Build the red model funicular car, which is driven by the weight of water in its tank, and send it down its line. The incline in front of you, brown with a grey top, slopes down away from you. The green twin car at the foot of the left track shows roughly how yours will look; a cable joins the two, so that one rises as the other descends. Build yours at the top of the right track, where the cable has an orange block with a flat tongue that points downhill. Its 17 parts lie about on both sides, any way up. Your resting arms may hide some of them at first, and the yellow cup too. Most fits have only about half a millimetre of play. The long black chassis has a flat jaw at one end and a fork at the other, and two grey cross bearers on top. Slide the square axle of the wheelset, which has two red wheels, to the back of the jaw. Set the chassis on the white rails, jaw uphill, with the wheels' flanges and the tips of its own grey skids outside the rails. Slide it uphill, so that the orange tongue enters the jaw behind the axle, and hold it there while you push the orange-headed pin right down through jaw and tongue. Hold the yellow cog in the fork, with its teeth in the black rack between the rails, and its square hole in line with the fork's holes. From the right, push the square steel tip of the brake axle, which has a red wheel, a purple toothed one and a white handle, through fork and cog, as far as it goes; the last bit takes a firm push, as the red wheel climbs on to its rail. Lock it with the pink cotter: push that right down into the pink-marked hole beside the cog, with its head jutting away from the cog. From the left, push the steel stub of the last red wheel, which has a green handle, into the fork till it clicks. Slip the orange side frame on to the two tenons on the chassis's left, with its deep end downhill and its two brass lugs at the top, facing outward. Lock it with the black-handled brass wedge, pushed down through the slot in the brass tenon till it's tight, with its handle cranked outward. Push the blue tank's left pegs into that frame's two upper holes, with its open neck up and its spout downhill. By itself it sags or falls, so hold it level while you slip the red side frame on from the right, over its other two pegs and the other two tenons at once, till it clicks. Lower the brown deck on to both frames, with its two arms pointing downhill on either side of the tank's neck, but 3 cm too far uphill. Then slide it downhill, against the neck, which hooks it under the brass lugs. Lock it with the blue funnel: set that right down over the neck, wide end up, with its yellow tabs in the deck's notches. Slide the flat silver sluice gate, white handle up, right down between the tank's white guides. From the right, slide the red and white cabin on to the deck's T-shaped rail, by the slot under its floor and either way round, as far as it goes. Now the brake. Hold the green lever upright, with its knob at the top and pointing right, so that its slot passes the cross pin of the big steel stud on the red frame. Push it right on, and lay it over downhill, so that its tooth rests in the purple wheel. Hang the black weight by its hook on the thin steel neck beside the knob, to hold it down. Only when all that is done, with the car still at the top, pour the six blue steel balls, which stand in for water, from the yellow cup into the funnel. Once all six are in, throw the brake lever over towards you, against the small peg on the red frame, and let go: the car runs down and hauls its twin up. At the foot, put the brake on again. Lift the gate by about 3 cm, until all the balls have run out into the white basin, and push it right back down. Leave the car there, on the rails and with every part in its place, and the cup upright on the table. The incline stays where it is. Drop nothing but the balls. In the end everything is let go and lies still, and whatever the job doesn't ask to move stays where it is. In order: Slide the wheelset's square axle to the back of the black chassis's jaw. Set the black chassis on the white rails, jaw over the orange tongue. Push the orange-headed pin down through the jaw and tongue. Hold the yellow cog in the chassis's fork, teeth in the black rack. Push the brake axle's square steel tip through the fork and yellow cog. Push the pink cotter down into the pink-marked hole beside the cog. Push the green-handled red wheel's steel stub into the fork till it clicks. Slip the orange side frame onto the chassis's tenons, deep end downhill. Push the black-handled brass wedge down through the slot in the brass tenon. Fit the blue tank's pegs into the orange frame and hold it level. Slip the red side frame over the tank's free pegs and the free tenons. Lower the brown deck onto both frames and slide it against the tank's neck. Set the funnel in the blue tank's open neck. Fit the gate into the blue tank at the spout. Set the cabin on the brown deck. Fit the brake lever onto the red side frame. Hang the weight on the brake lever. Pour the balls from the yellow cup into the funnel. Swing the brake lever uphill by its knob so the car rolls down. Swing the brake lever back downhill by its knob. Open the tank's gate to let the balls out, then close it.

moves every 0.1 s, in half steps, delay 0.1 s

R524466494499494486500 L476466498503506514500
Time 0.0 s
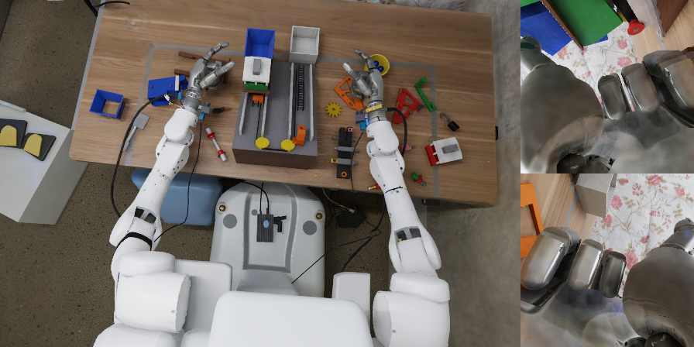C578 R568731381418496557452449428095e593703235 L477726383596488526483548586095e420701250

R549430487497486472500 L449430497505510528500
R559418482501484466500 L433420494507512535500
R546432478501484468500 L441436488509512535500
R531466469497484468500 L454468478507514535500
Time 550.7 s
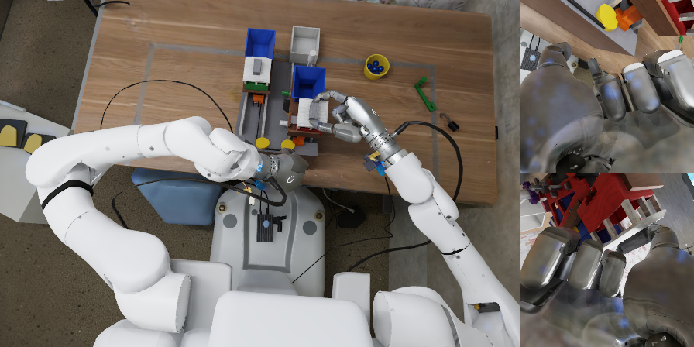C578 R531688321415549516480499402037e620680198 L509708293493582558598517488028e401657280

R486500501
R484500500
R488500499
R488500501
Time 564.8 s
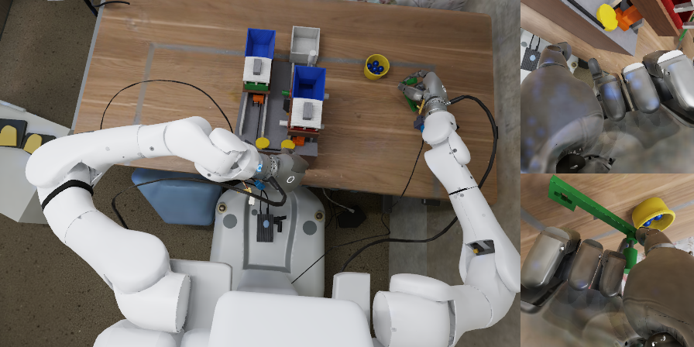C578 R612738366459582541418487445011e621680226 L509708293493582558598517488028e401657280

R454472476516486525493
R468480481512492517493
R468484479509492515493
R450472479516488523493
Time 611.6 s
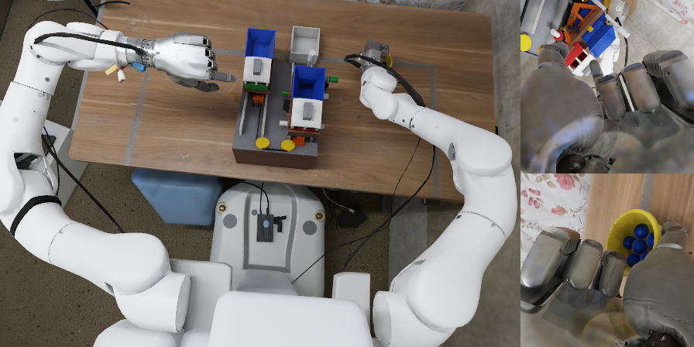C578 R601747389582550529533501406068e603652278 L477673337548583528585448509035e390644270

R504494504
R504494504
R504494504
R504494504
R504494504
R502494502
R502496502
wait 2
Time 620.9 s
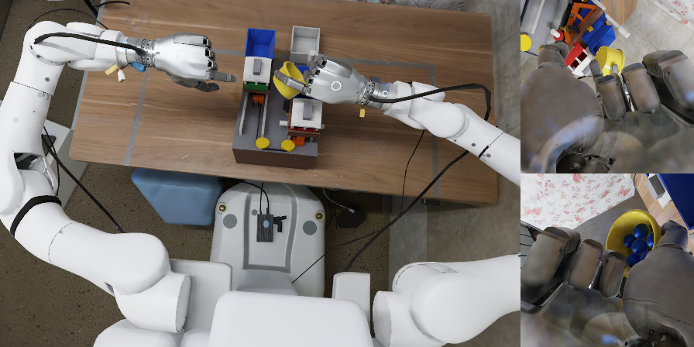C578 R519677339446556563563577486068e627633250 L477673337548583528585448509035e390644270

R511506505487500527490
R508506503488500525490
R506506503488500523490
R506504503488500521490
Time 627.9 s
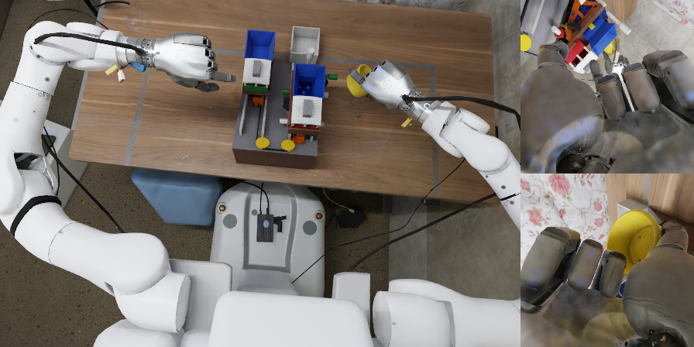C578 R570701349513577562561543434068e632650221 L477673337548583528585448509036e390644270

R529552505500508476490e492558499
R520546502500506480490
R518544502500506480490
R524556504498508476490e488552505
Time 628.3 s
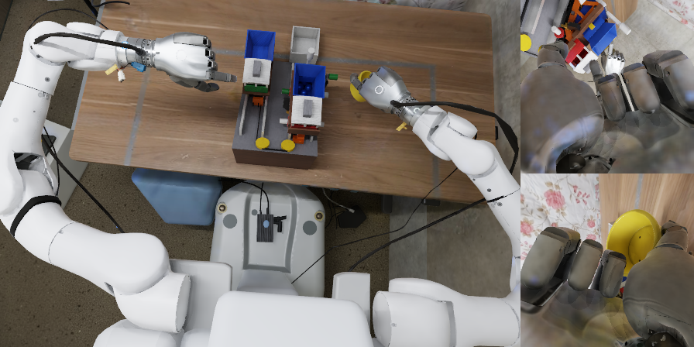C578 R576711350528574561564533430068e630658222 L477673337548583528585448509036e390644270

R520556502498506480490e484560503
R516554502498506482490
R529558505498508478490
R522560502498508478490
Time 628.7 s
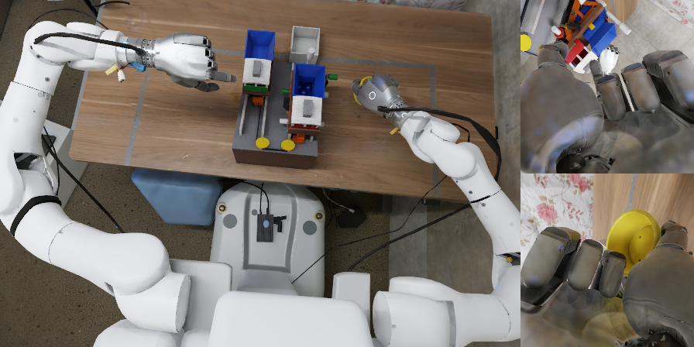C578 R581721351542569558564523427068e628666223 L477673337548583528585448509036e390644270

R522560504498508478490e483542510
R522564504498508478490e479544510
R522564502498506480490
R520562502498506480490
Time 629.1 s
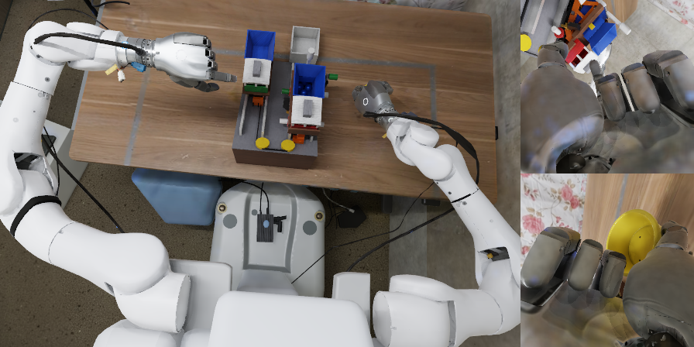C578 R588735352558561555562510423068e624674225 L477673337548583528585448509036e390644270

R518556502498506480490
R514550501499506484490
R512540501499504488490
R508528501497502492490
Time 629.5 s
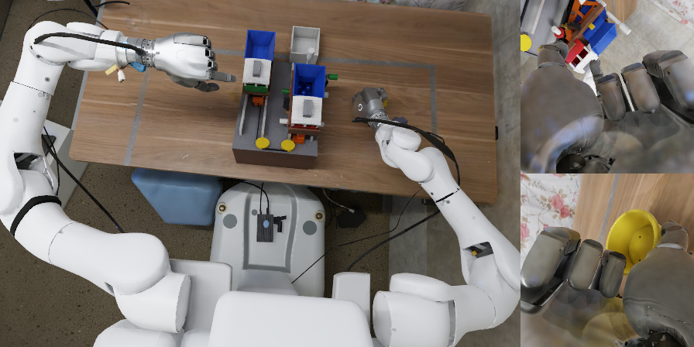C578 R591743352566554552560503420068e622679227 L477673337548583528585448509036e390644270

R502522502
R500520502500502498490
R500520498
R500518498
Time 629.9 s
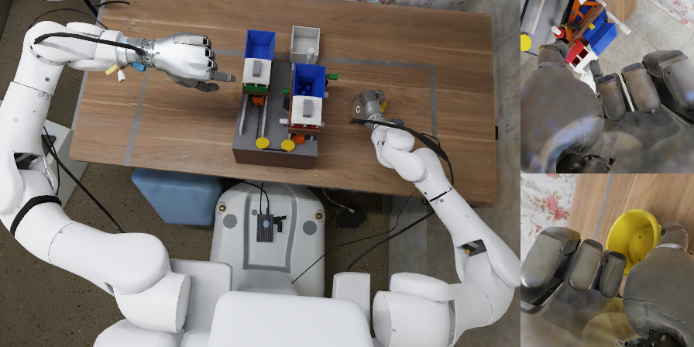C578 R592748352568553550559501419068e620681228 L477673337548583528585448509036e390644270

R502518500502500498490
R500518498
R498520496
R498514498
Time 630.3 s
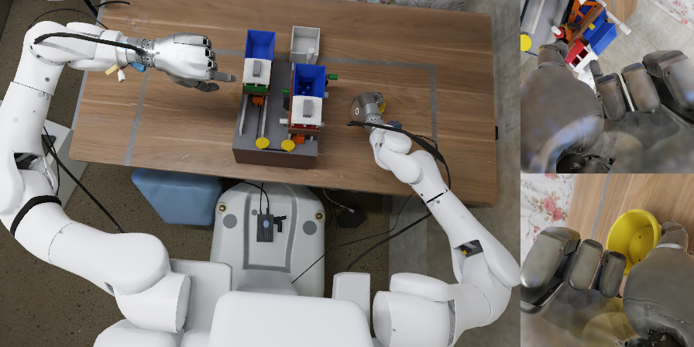C578 R593751352569551551559501419068e619683227 L477673337548583528585448509036e390644270

R498508500
hold
hold
hold
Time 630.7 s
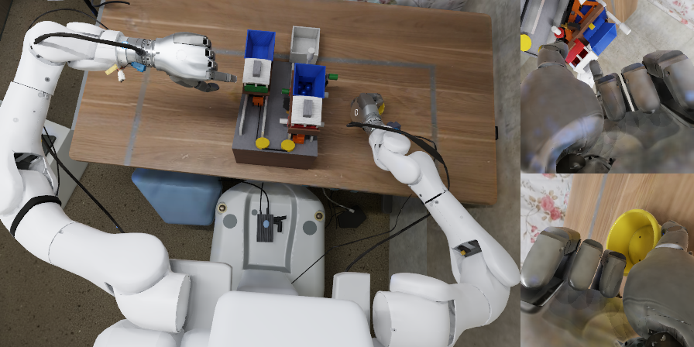C578 R593752352569552551559501419068e619683227 L477673337548583528585448509036e390644270

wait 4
R500506500
R500512500
R500512498
R500506498
hold
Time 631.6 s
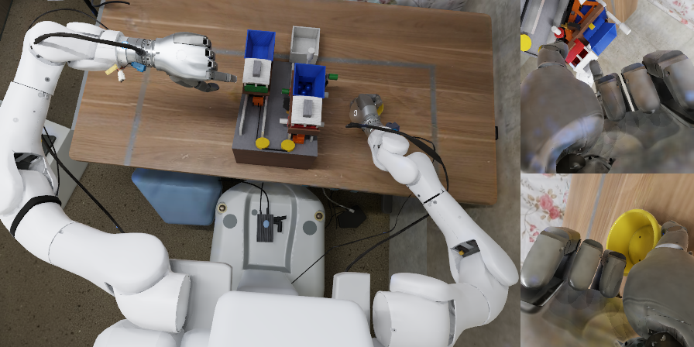C578 R592753352569551551559501419068e618684227 L477673337548583528585448509036e390644270

hold
hold
R500502498500500500531
R500502498500500500531
R500502500500500500524
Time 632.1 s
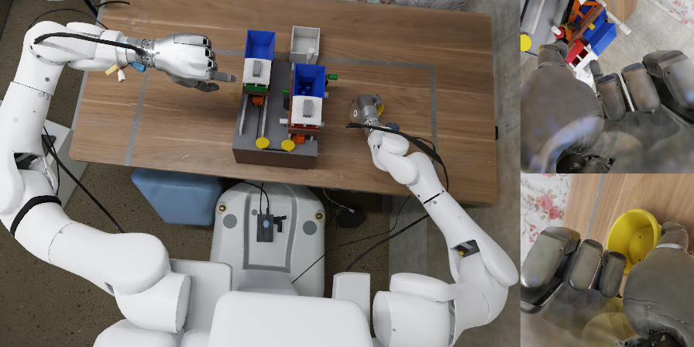C578 R592754352569551551559501419078e618684227 L477673337548583528585448509036e390644270

R500500500500500500505
hold
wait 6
R481482486
R461462474
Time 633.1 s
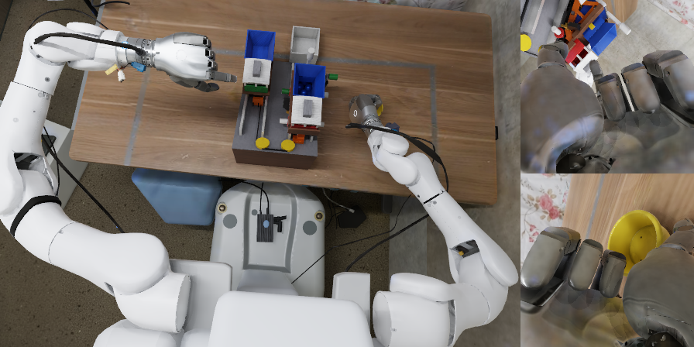C578 R592753352569551550558501419092e619684227 L477673337548583528585448509036e390644270

R447452469
R449450469
R458442482497502510496
R468432497496504522500
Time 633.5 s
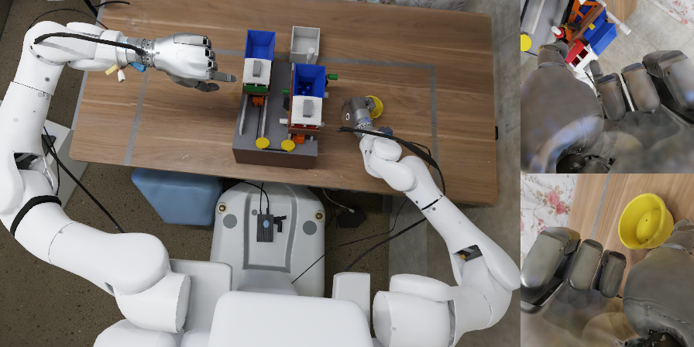C578 R583745345569553550558501419092e620682226 L477673337548583528585448509036e390644270

R481418516499508528493
R488416523499510530494
R496442518500506520500 Le498488500
R496444520500508522495 Le498486500
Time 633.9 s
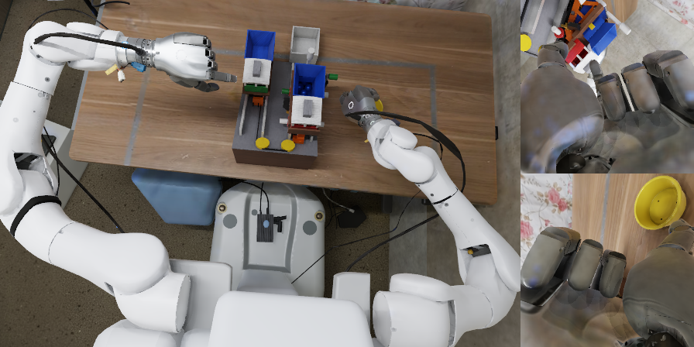C578 R578732346559567544553509416085e621680227 L477673337548583528585448509036e390644270

R487440515495510531495
R490428525497512534492
R493428529497512534494
R490440525495512537492
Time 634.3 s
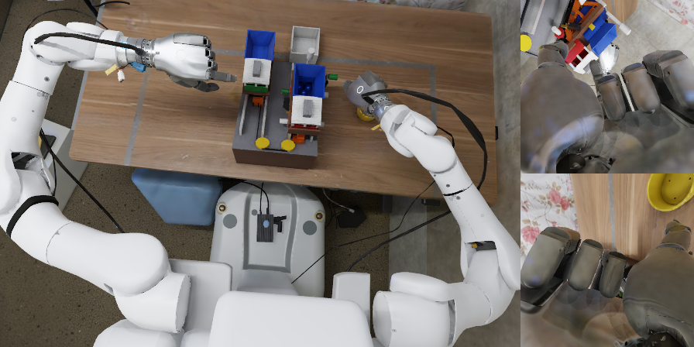C578 R574721349545581538545516412074e621679229 L477673337548583528585448509036e389643269

R490446525497512536495
R494460521497510530492 L529504491494500505500
R496472516496508524495 L559506482491500509500
R494478517498508522500 L574510477489500511500
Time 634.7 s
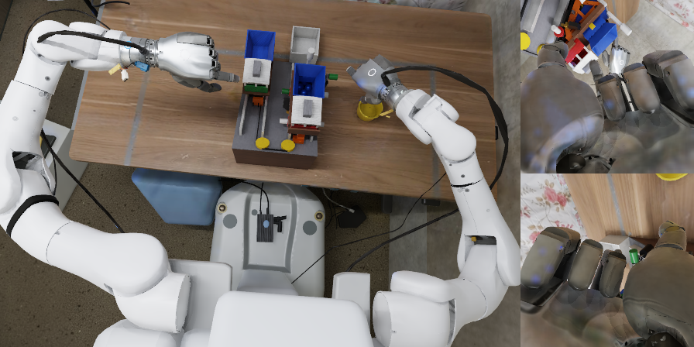C578 R571712353525591532534523409060e620680232 L482673335545586525586451512036e390643270

R497486512500506516500 L549508483495500509500
R497490510498506516494 L549508483493504511500
R493490511496506520494 L561506482489504513500
R491490513496508522500 L576506479487506515500
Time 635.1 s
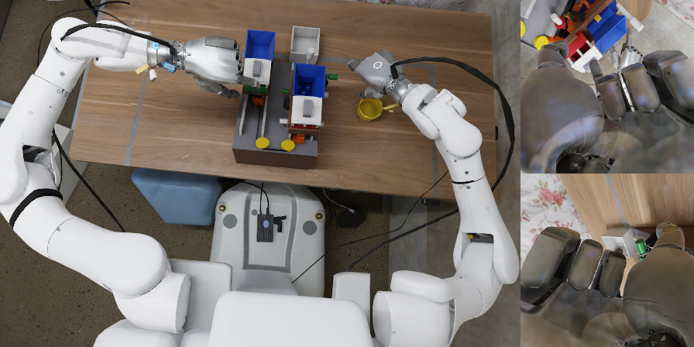C578 R569710354516594530528525407055e619681233 L492675332540590520589457515036e392642274

R497492512500506516500 L551504485493506511500
R495496511500506516494 L553504485493508513500
R493500511496506522494 L561504484490510517500
R491504513494508525500 L572506479490514519500
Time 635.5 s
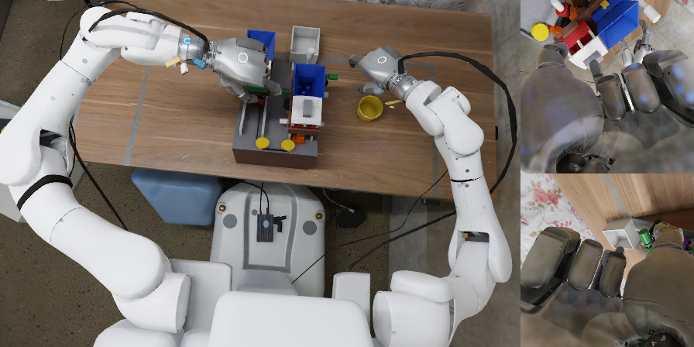C578 R567709356504596528521527406049e617684233 L503676329531594512593467514036e399641282

R491508515496510526495 L575504481490516519500
R487510515497508528495 L575506481492518521500
R491514511496506524500e490512497 L561504486494516519500
R493518513494508525500 L559504484496518518500
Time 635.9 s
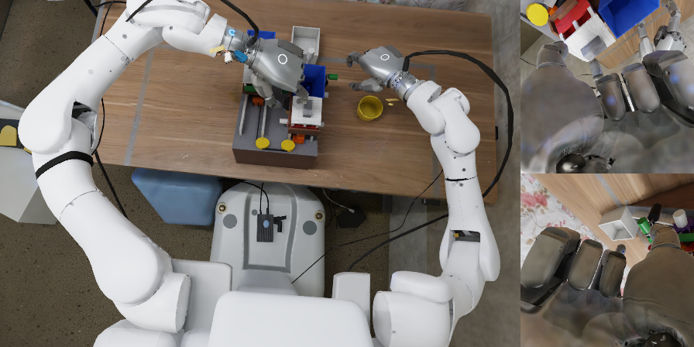C578 R564710359488596526511527404041e614688234 L517677325519598502598480506036e412637294

R489524513494508527500 L557506487496520520500
R489526509494508523500 L555504485498518518500
R489528509494508525500 L532502495501510510500
R487528511494508527500 L510500501
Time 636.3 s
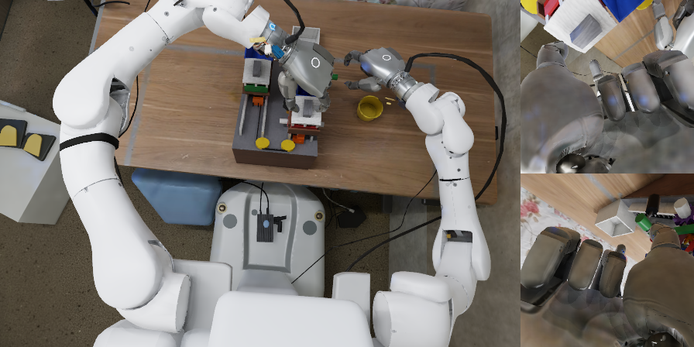C578 R562713361473593524501525403041e611691233 L527678322508600498600492495036e427632301

R491530511494506525500
R493526507496504518500
R495520507497504514500
R492518505497504512500
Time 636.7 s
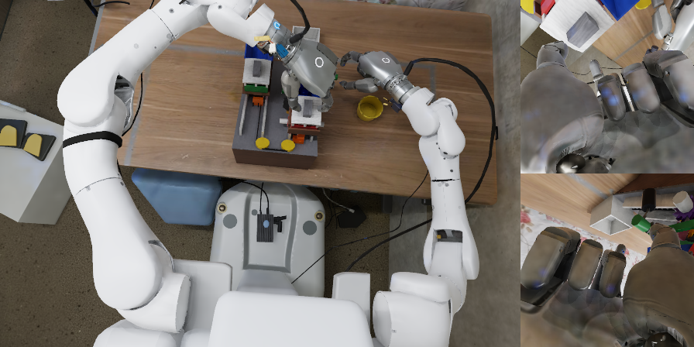C578 R560718363460589523494522403041e607694233 L527678322507600498600493494036e429631302

R492516505497504512500
R492516505497504512500
R494518505499504512500
R494514503499502508500
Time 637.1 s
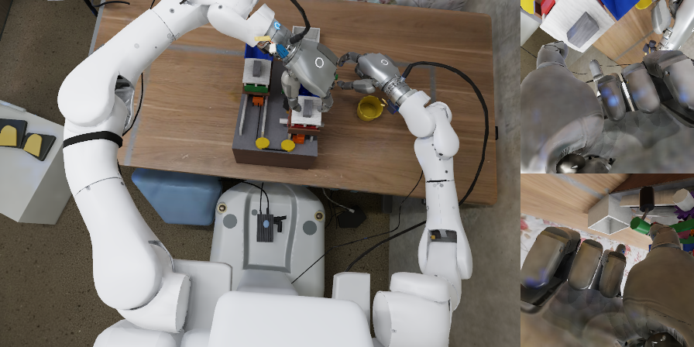C578 R559720364453585523489520403041e605696233 L527678322507600498600493494036e429631302

R498508498
R498502498
hold
hold
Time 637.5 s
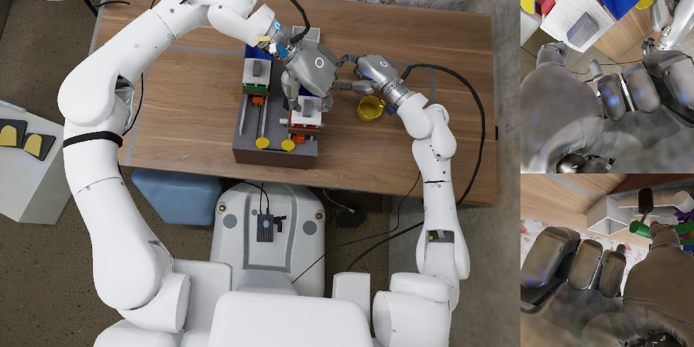C578 R559721365451584523488519403041e604697233 L527678322507600498600493494036e429631302

R492510503 L500516500
R488518505 L500526500
R486520505 L502526496
R490514505 L504520496
R492510505 L504516496
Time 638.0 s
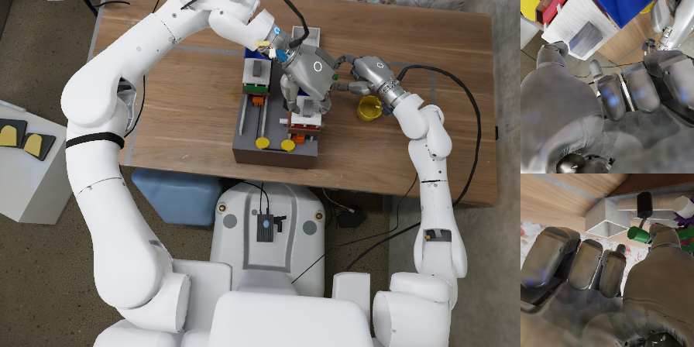C578 R557724365451584523488519403041e603697234 L527683323506600499600493494036e429633302

R492510505 L502516498
R492510505 L502514498
R494508503 L502512498
R494506503 L502510498
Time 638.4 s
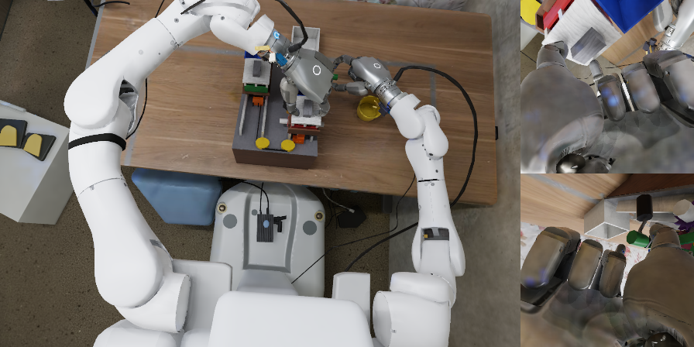C578 R556726366451584523488519403041e602698234 L527686322507600499600493494036e429635302

R492508505 L502512498
R494506503 L502508498
R496502500 L502502498
hold
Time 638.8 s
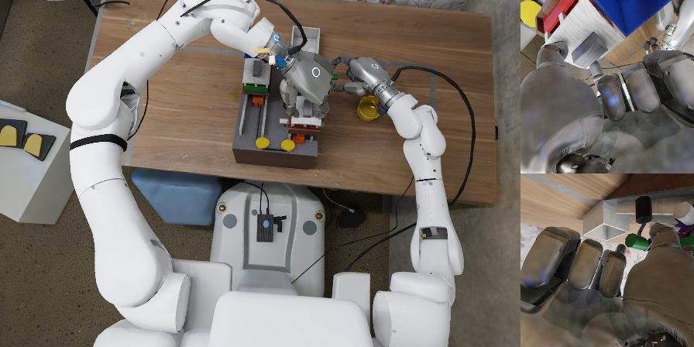C578 R555727366451584522488519403041e602698235 L527687322507600498600493494036e429636302

hold
R500500500502500500460 L502500498500498498463
R500500500502500500460 L502500498500498498463
R500500500500500500490 L500502500500500500485
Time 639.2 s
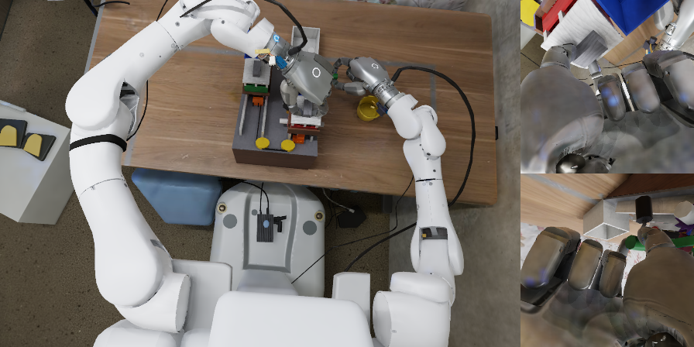C578 R555727366451584523488520403014e602698235 L527687322507600498600493494018e429637302

R500500500500500500490 L500500500500500500485
R500500500500500500490 L500500500500500500485
R500480496
R501460494
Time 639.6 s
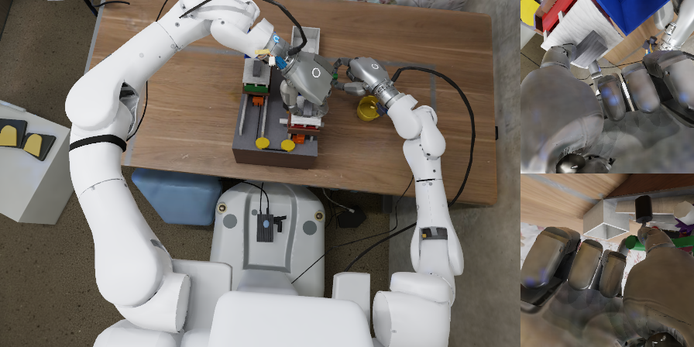C578 R555726366451584523488519403014e602698234 L527687322507600498600493494018e429637302

R501446488
R500446484
R500452478
R502454474
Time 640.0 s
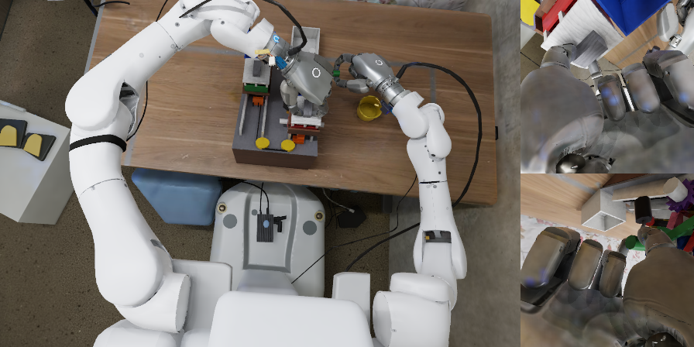C578 R554718364451584523488520403014e603698232 L527687322507600498600492494018e429637302

R501458468
R501462466
R500468460500502502490
R502474456501502508490
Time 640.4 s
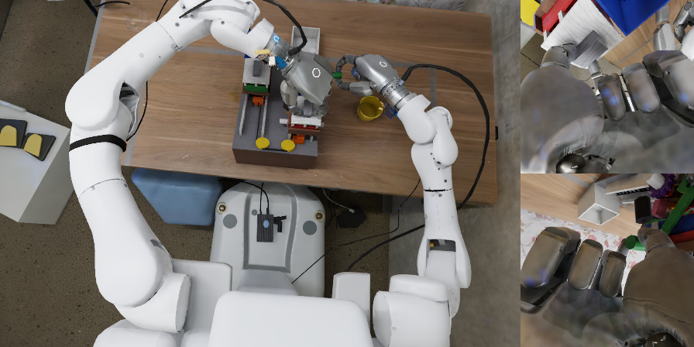C578 R554710357451584523488520403014e605698227 L527687322507600498600493494018e429637302

R499482452501500512490
R499488450501500514490 Le498488500
R497492452503500510490 Le498486500
R496494458
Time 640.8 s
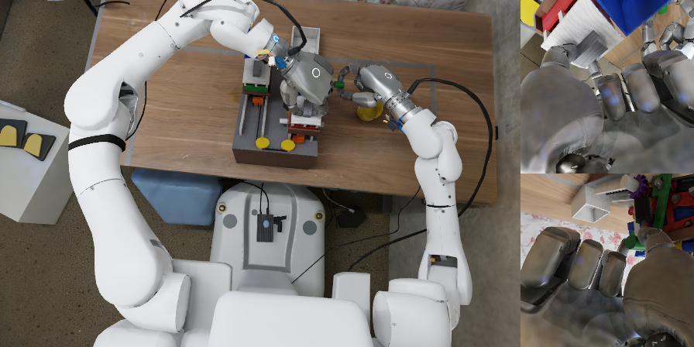C578 R554707348445580523486519403014e605699218 L527687322507600498600492494018e429636302

R495496464
R496498478
R497498484
R497500484
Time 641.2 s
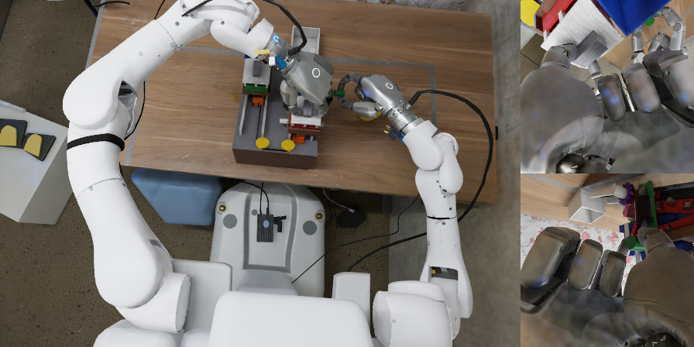C578 R553707342444580524486520403014e605699212 L527687322507600498600493494018e428635302

R496500482
R496500482
R497500484
R497500484
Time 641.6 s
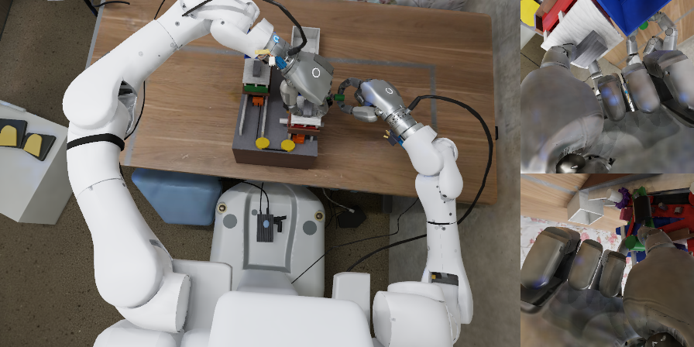C578 R553707340444579524486519403014e605699209 L527687322507600498600493494018e428635302

R497500488e507494485
R497498492e507494491 Le500488500
R498498496 Le500488500
hold
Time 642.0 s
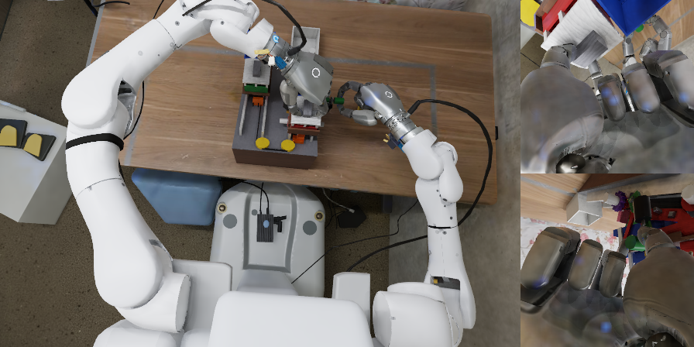C578 R553708338444579524486519403014e605699207 L527687322507600498600492494018e428634302

R498496500
R498496500
R498496500
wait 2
R497500492500500498490
R499502484499500494490
R498504480499500494490
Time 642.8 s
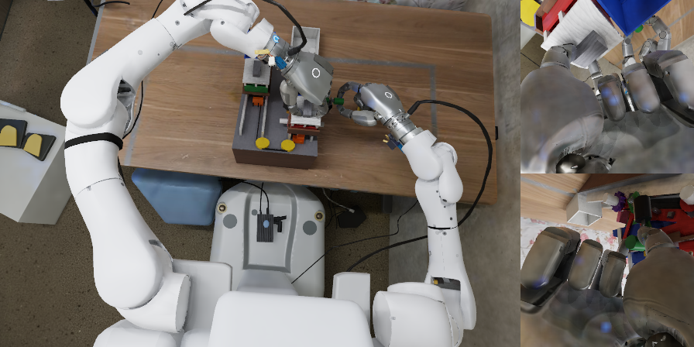C578 R552708337445580524486519403014e605698206 L527687322507600498600493494018e428634302

R501502488
R501502490500500496490
R501504490
R503506488499500494490
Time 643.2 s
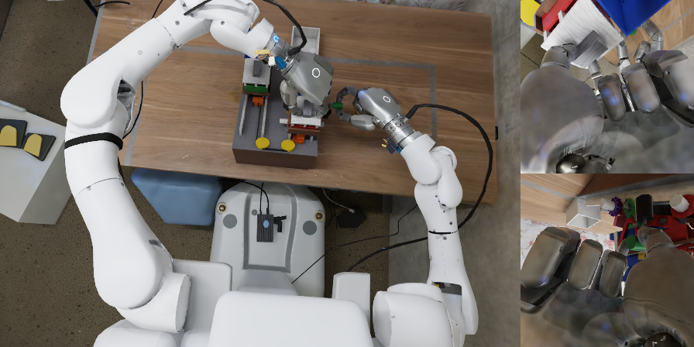C578 R552708334447581523487519403014e606698204 L527687322507600498600493494018e428634302

R503506488
R503502492
R504502498
R504500500
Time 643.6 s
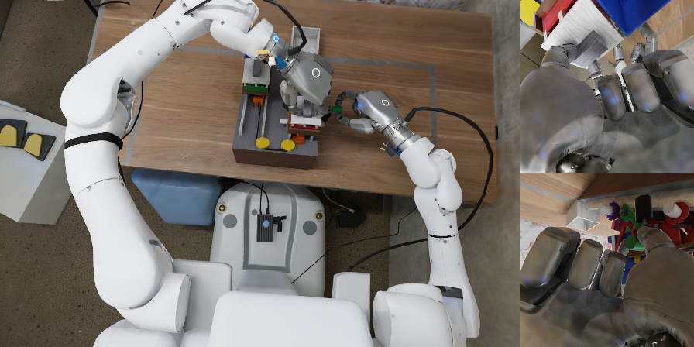C578 R552709332448582523488519403014e606697202 L527687322507600498600493494018e428634302

R504500502
R504500502
R504500502
R504500502
R504500502
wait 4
R502500500500500498516
R502500500500500498516
R502500500500500500512
hold
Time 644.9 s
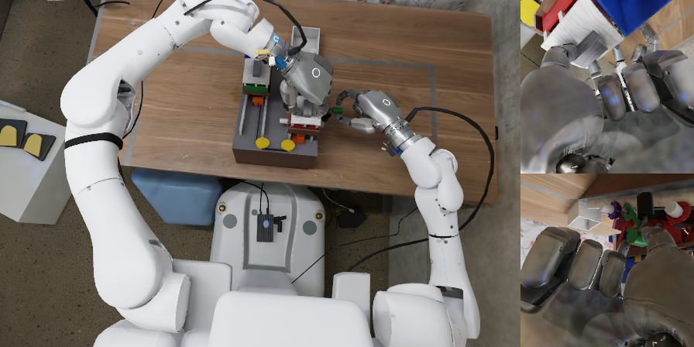C578 R552709332449583524488520403022e606697202 L527687322507600498600493494018e428634302

R498504498
R498504498
R496504498
R496504498498500500510
R496504498498500500510
R496504496500500500506
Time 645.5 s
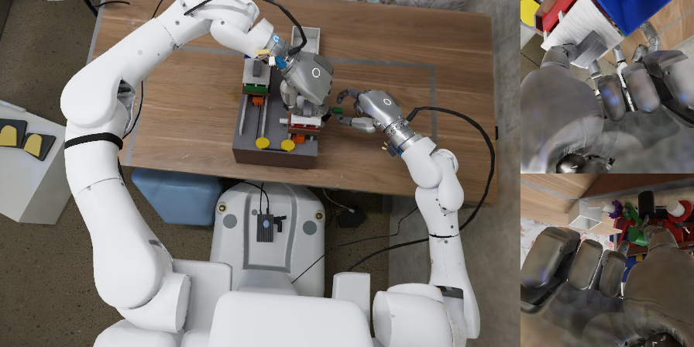C578 R553708333449583524487520403029e606697202 L527687322507600498600493494018e428634302

R496506496
R494506497
R496504496
R509496493
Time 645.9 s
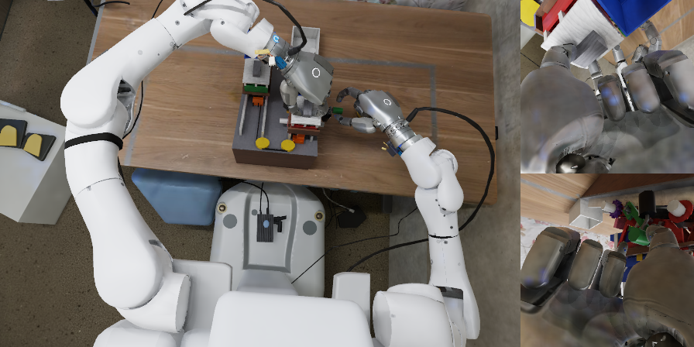C578 R553708333449583525487521403032e606697202 L527687322507600498600493494018e428634302

R523486490
R539480488 L500500500500500500514
R545478488 L500498500500500500511
R529490491 L500498500500500500515
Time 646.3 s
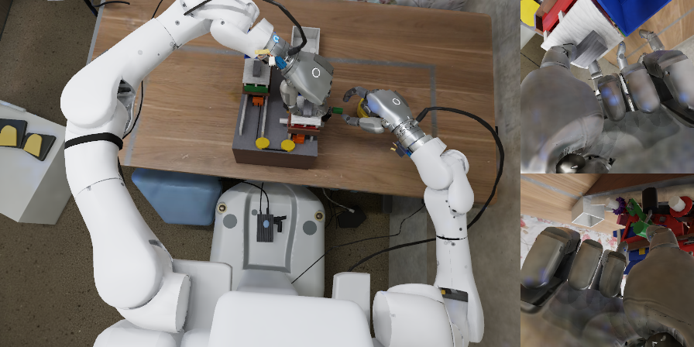C578 R559704331449582524487521403032e607696201 L527687322507600498600493494023e428633302

R512500497 L500498502500500500507
R498506496 L496484502500500500507
R498506496 L490468503
R498506496 L482456506
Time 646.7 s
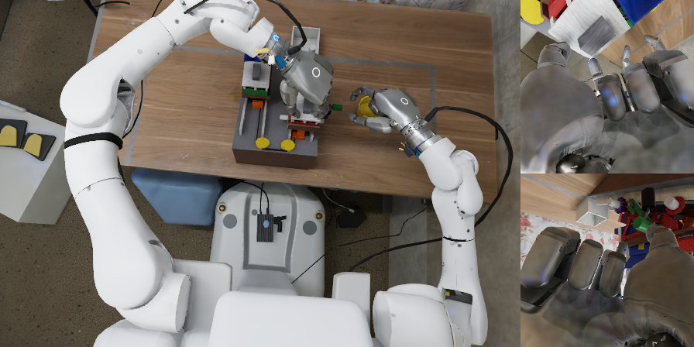C578 R561703331449583525487521403032e608695200 L527685322507600498600492494031e428632302

R498506496 L479458508
R496506496 L481464508
R496506496 L488480505
R498506498 L488484505
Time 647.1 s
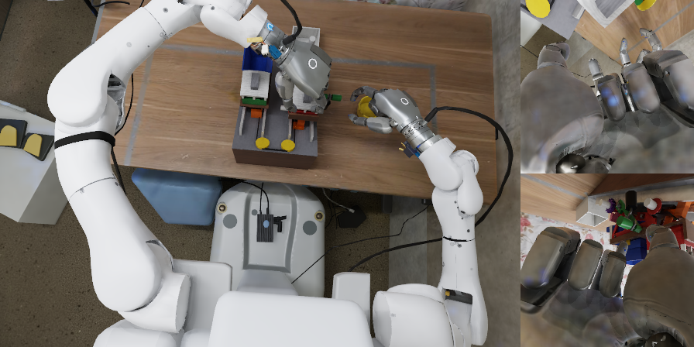C578 R561703331449583525487521403032e608695200 L524678322508600498599492494031e427628301

R498506498 L488484503
R498506498 L488482503
R496504496 L488486505
R496504496 L488488505
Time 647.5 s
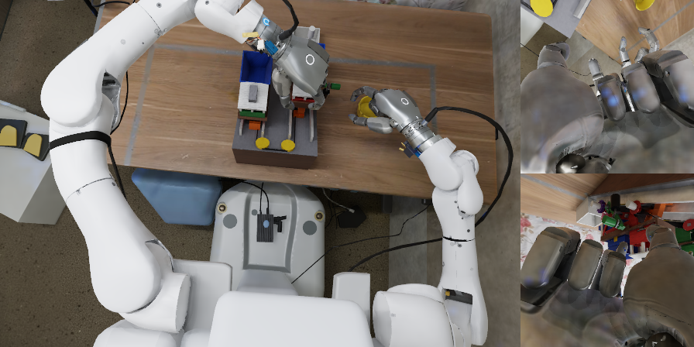C578 R561703331449583525487521403032e608695200 L522675322508600498600492494031e426626300

R496504496 L488488505
R496502498 L488486505
R496502498 L492490505
R496502498 L496496504
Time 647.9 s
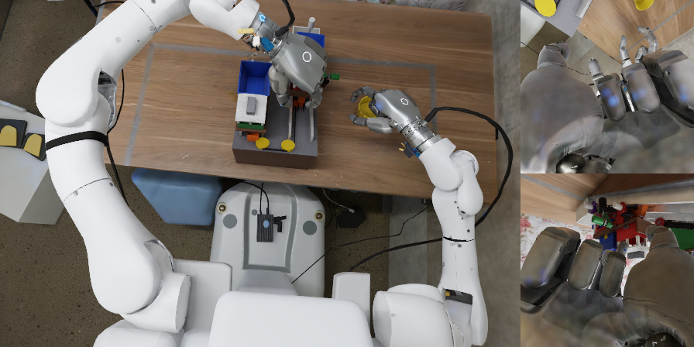C578 R561703331449583524487521403032e608695200 L520673322507600498600492494031e425624300

R496502498
R496502498
hold
hold
